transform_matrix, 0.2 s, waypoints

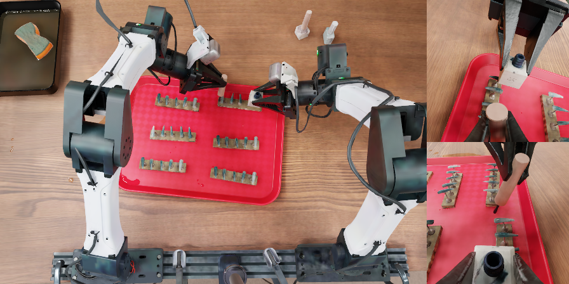R 373 -83 84, 14 91 -39, 98 -17 -5, 28. L 406 10 107, -16 -89 -44, -95 1 32, 13. Camera 20 34 891, 29 -1 -96, -3 -100 0
right matrix: 0.115 0.983 0.139 0.373 0.377 -0.173 0.910 -0.083 0.919 -0.052 -0.391 0.084; gripper: 0.028
left matrix: 0.282 -0.946 -0.161 0.406 -0.464 0.012 -0.886 0.010 0.840 0.324 -0.435 0.107; gripper: 0.013

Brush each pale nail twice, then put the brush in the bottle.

right matrix: 0.118 0.983 0.141 0.373 0.377 -0.176 0.909 -0.083 0.918 -0.054 -0.392 0.084; gripper: 0.000
left matrix: 0.306 -0.935 -0.179 0.399 -0.451 0.024 -0.892 0.007 0.838 0.354 -0.415 0.104; gripper: 0.000
